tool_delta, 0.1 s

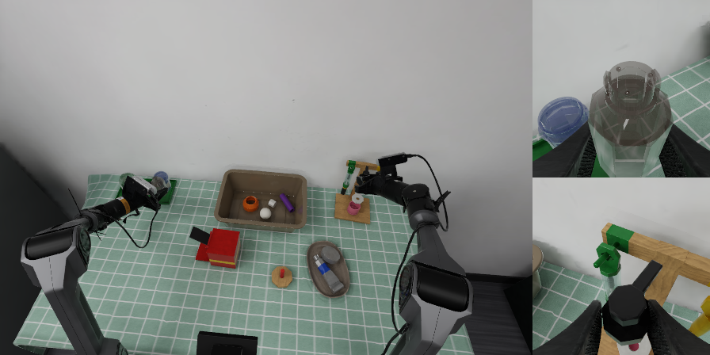R 317 675 574, -23 59 78, 96 1 28, 32. L -354 762 601, 49 37 79, 83 9 -56, 40. Camera 872, 1 76 65, 100 -1 0

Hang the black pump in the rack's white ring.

R486508510498500501468 L477440489518489483460
